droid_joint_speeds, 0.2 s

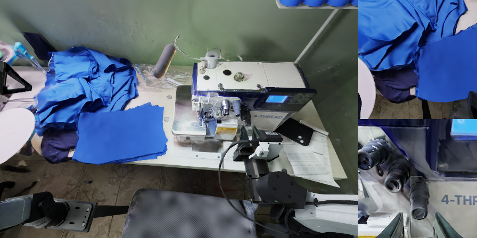R joints 64 102 20 81 62 -1, 272 -175 156, 100 4 -1, 4 -100 3, 29. L joints 14 77 98 -85 5 12, 268 451 318, 45 2 -89, 2 -100 -2, 98. Camera 56 6 575, 50 7 -86, 9 -100 -3

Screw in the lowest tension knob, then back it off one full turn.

[0.00, 0.00, 0.00, 0.00, -0.01, 2.08, 0.72, 0.00, 0.00, 0.00, 0.00, 0.00, 0.00, 0.00]
